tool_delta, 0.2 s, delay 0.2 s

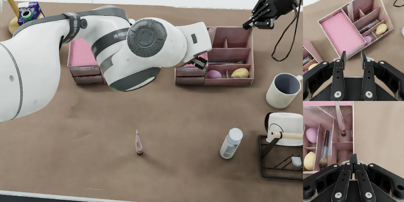R 294 745 721, -64 77 2, 3 0 100, 3. L 81 669 534, 31 80 51, 82 4 -56, 35. Camera 863, -3 86 50, 100 4 0

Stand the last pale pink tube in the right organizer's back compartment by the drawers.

R500500500500500500497 L431495458512504484499
